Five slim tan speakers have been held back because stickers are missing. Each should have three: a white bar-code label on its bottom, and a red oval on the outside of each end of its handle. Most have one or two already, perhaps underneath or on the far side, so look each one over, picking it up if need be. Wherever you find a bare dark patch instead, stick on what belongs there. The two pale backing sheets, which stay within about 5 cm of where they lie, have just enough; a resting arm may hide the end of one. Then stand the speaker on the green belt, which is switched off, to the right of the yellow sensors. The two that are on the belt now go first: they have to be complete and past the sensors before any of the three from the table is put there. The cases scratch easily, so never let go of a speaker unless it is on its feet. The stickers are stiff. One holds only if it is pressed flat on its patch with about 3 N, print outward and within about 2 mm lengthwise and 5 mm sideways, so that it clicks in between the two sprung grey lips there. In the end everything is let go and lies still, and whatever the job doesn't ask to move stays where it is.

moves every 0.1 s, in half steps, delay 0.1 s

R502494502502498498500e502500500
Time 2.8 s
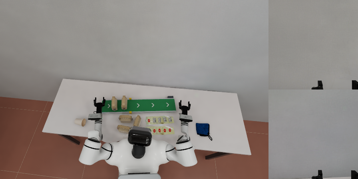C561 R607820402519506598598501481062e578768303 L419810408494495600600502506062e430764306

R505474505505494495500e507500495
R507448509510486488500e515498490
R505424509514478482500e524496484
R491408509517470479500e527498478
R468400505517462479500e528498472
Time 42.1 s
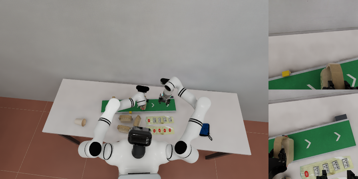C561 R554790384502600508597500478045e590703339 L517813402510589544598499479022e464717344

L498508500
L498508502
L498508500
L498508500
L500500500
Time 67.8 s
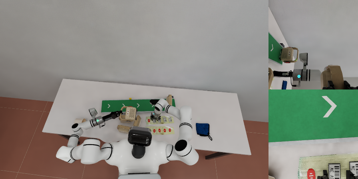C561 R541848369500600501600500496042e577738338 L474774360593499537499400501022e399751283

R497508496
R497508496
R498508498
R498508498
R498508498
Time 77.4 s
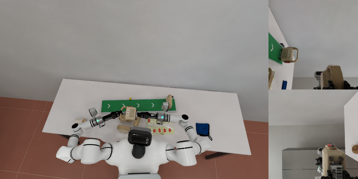C561 R501774354401500512500600498025e597760295 L474774360593499537499400501022e399751283

R492500499
R492500499
R494502499
R494502499
R492502499
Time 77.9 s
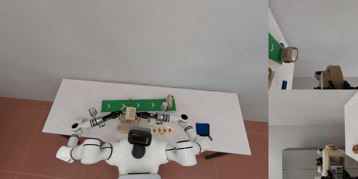C561 R500774355401500512500600498025e597760296 L474774360593499537499400501022e399751283

R492502499
R492500497
R492500499
R492500499
R500500500
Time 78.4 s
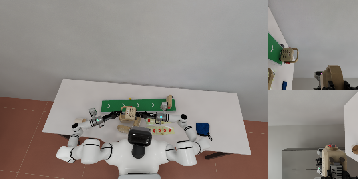C561 R499774355401501512500600498025e597760296 L474774360593499537499400501022e399751283

hold
hold
hold
R498500500
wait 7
R498500500500502500514
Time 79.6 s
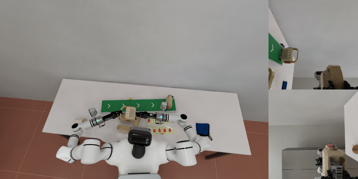C561 R499774355401500512500600498025e596760296 L474774360593499537499400501022e399751283

R498500500500502500511
R498500500500500500508
hold
hold
hold
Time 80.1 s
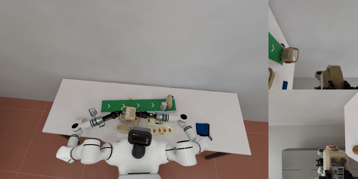C561 R499774355401500512500600498034e597760296 L474775360593500537500400501022e399751283

R508502497
R516502498
R536502487
R547500479 L496500503
R538502480
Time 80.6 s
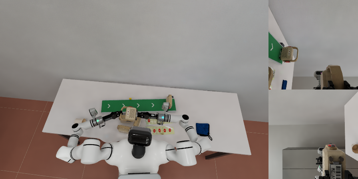C561 R503774353401500512500600498035e598760294 L474774359593499536499400501022e399751283

R527502480
R521500477
R519500479
R516500484
R514500486
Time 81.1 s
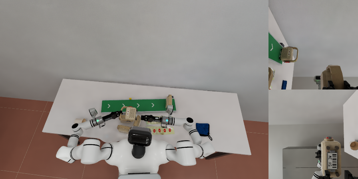C561 R508774348401500512500600498035e601758289 L474774359593499536499400501022e399751283

R512500488
R511500490
R511500490
R512498488
R509500493
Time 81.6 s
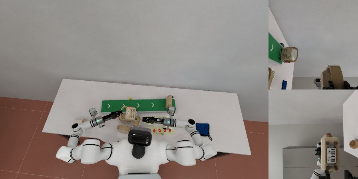C561 R511774345401500512500600498035e602757286 L474774359593499536499400501022e399751282

R504500497
hold
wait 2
R506508499499502494496
R510514497498502488500
R518532495499500478500 L501502504495500505490
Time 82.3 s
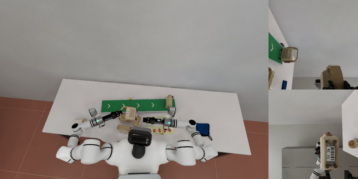C561 R512775344401503512502600498033e604756285 L474774359593499536499400501022e399751282

R523544493500500470500 L501504508491500509490
R527552490499500464500 L505506509482500517490
R529554488498500462500 L506508513475498524490
R531554489498498460500 L503508518476498528490
R531554489498498460500 L501512520474496530490
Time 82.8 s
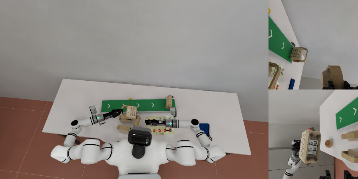C561 R517786342405530512530595496032e611748283 L475775363591516537510402517022e393743283

R531554491500498460500 L501510520474496530490
R531554491500498460500 L501508520476496530490
R532554497500498462500 L501508522478494531490
R535556501500498462500 L501506524478494531490
R536560509500496462500 L498504531480492531490
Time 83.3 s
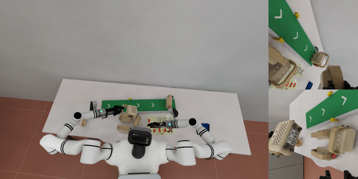C561 R525800340421561510560580493032e617737287 L476778367582547534530416544022e384724294

R535562515502496461500 L496502539482492531490
R520538515502496475500 L498494529493498521490
R516536514503496477500 L504488528495498521490
R522556515499498468500 L509498521481490525490
R518562514500494462500 L520484525484492531490
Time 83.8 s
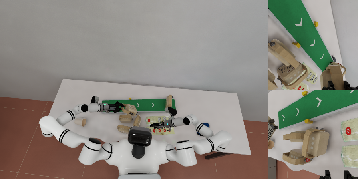C561 R533816343444582507582557492032e616733301 L475782372564572527542438566022e389699314

R508556515501494464500 L526474525488492530490
R501552504501492464500 L531474508490494530490
R497550496501492464500 L534476495488492530490e584424548
R494542485499492466500 L530480485488492530490
R495532479498494470500 L526488482490494526490
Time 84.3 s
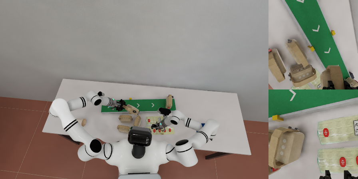C561 R536829343471596505595529493032e608736316 L479779372542588521545460580022e405679328

R495522482499494478500 L518494485493498519490
R498516484500494484500 L513496494494498515490e530506524
R504514483500498484500 L510498499494494513490e522516523
R506512485498498486500 L506504499496496513490
R502508488499496490500 L504504497496498511490
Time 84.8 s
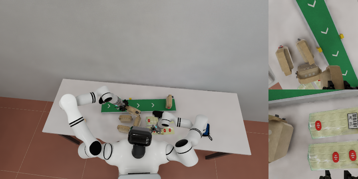C561 R537834339490599503599511495032e598741324 L482777369527595515544474586022e415676334

R504508489499500490500 L508498503497498508490
R503506493501500492500 L504498501499498506490e510516513
R501506496501498492500 L506500501497498507490e510520515
R505510493499498490500 L500506502495496509490
R503508493499498492500 L502504500497496507490
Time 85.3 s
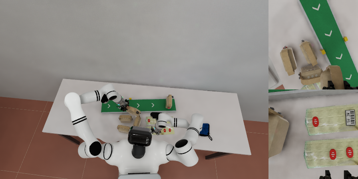C561 R538835336497600502600503495032e593743326 L483777369520597513543480588022e420678337

R502504498 L506498501
hold
hold
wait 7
R501504504
R501508508
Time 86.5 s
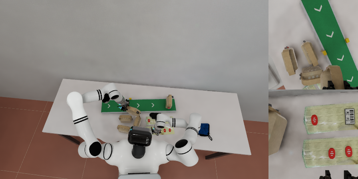C561 R539836336500600502600500496032e591744327 L484777369518598512542481589022e422678338

R499508508
R497508508
R497508510
R497508508
R497508507
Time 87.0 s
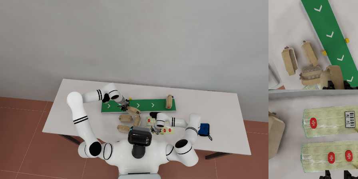C561 R539839339501600502600499496032e591744327 L484777369518598512542481589022e422678338

R497508508500502502500
R497508507
R497510508
R497510508
R499508506
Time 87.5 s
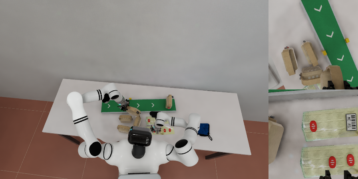C561 R539841341500600503600500495032e590744327 L484777369518598512542481589022e422678338

R497508507
R497510507
R497510507
R497510505
R499512504
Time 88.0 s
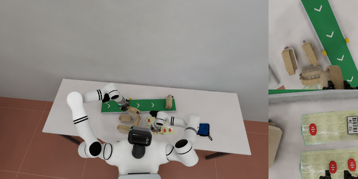C561 R539843343500600503600500495032e589745327 L484777369518598512542481589022e422678338

R499510504
R498512502
R496514503
R498512500
R498510500
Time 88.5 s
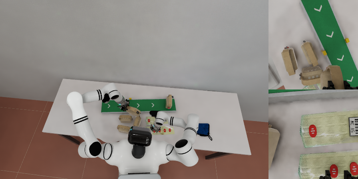C561 R539846344500600503600500495032e589746327 L484777369518598512542481589022e422678338

R498512498
R498510498
R498510498
R498508500
R498508498
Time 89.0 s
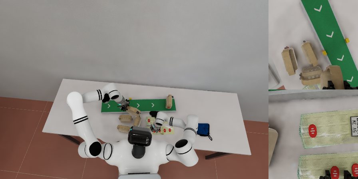C561 R539848344500600503600500495032e588747326 L484777369518598512542481589022e422678338

R498506498
R498506498
R498506500
R498508500
R498508498
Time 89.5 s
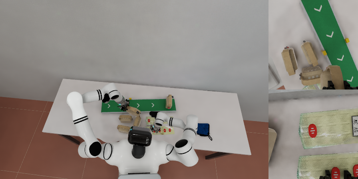C561 R539850344500600503600500495032e588748326 L484777369518598512542481589022e422678338

R498506498
R500500500
hold
R500498500
R500496500
hold
R500498498500500500489
R498498498500500500489
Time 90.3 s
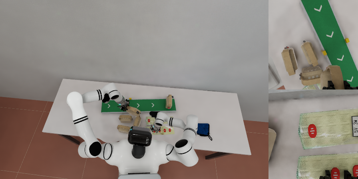C561 R540850344500600503600500495028e588748326 L484777369518598512542481589022e422678338

R498500500500500500493
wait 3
R498502500
R500504500
R500504500
hold
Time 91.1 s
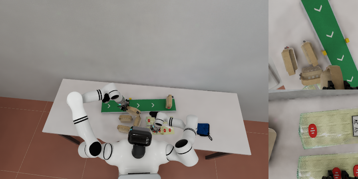C561 R539850344500600503600500495022e587748326 L484777369518598512542481589022e422678338

hold
hold
hold
hold
R500504500
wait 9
R500502500500500500489
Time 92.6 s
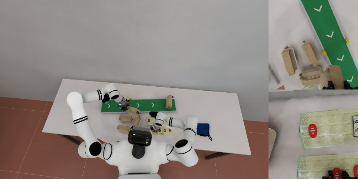C561 R539850344500600503600500495022e587748326 L484777369518598512542481589022e422678338

R500502500500500500489
R502502500500500500492
R502502500500500500493
R502502500500500500493
R502502500500500500494
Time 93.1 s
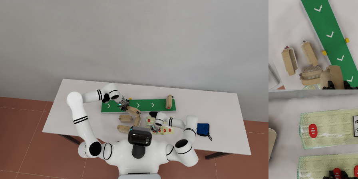C561 R539851344500600503600500495017e587748326 L484777369518598512542481589022e422678338

R502484500
R502468500 L500500500500500502490
R498450502503490508490 L500502500499498504490
R495440507507480517490 L502500500
R498444512509476521504 L502500500497498505490
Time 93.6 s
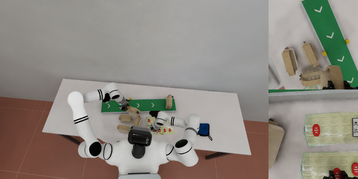C561 R538843344496600504600504501017e591745326 L484777370516598512542482589022e424678339

R500450516511474521500 L502500502497496507490e514514512
R499458522513474522490 L504502501497496508490e520514513
R498464531515476522490 L500504500495496509490
R505466534515476520504 L500502500496494511490
R504464530515476520500 L504500501496494511490
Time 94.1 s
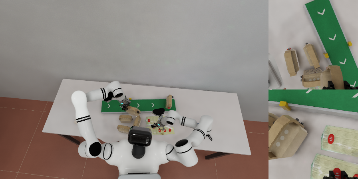C561 R536832349474596511593522529017e605736320 L484777370510599510540487591022e428680341

R508460529517478520490e543470461 L506502499494494511490
R510458525517478520490e540470458 L504502499494494511490
R509456517517480520504 L504502497494494511490
R506454515519482519500 L504500499496494511490
R502450512521480519500 L504500499497496510490
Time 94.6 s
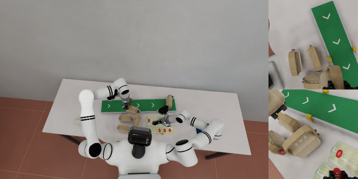C561 R535822355453587517577530556017e614729311 L484777371502600506535494593022e436681343

R499450506521480519500 L504500497497496510490e530516510
R495450505521484519500 L502502498497496508490e524518509
R490450501521484519500 L500504498497496507490
R482450499523482519500 L496502499497496507490
R475452498521484519500 L500500500
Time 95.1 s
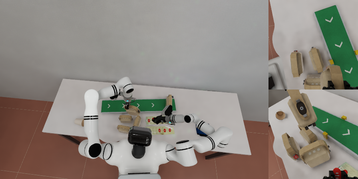C561 R533808357436573524558526577017e619728300 L485778371495600504532498595022e442683345

R469452496521484519500
R465450499525484519500
R465452499525486519500
R469458498520488515500
R476468500514490512500
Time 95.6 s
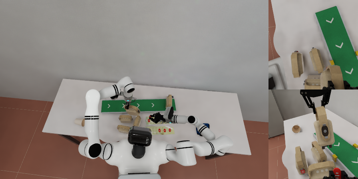C561 R525796357422556528542514590017e618735291 L485778371494600503532499595022e443684345

R482474503514492510500
R484478504513494508500
R486482502509496509500
R488484504507496507500
R490486503507496505500
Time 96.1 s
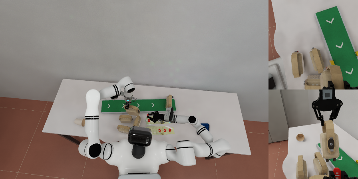C561 R521790358416547529536505593017e616741289 L485778371494600503532499595022e443684345

R492488503507498503490
R492488503507498505490
R492486503509496505504
R492488503505498505500
R496494503
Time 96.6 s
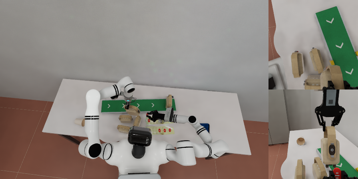C561 R519787359414541530533500594017e614743288 L485778371494600503532499595022e443684345

R498498500500500502490
hold
R500496500500500500504
hold
R500498500500498500490
